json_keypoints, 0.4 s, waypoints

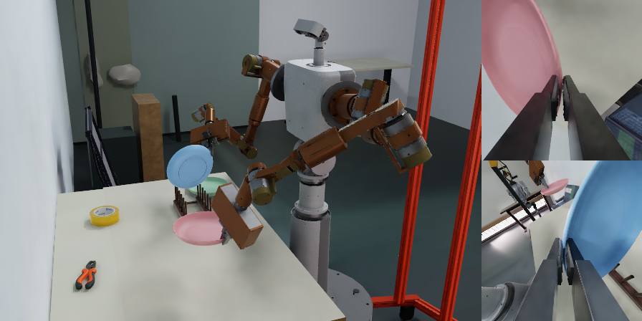R 341 -125 277, 26 87 -42, 84 -42 -33, 3. L 479 461 231, 15 -47 -87, -26 83 -49, 3. Camera 854 1612 906, -32 -88 -34, -94 35 0
{"right": {"points": [309.2, -229.2, 327.4, 331.4, -120.3, 280.7, 350.5, -129.9, 273.1]}, "left": {"points": [461.1, 517.5, 335.9, 475.8, 470.9, 225.7, 481.9, 451.6, 237.1]}}

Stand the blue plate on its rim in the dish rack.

{"right": {"points": [307.6, -302.7, 317.3, 337.1, -189.8, 287.8, 349.3, -198.3, 274.4]}, "left": {"points": [463.1, 515.6, 337.5, 477.8, 467.9, 227.9, 483.1, 451.3, 237.7]}}
